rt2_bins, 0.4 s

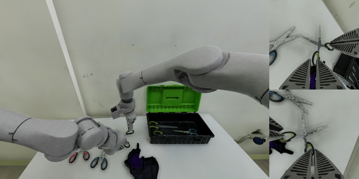R 523 56 49, 3 -4 -100, 94 35 2, 5. L 409 88 60, 42 -26 -87, 59 -65 48, 17. Base. Camera 46 26 626, 86 0 -50, -1 -100 -1

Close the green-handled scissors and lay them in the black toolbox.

0 128 128 128 128 128 128 255 133 125 116 129 128 129 247 128 128 128
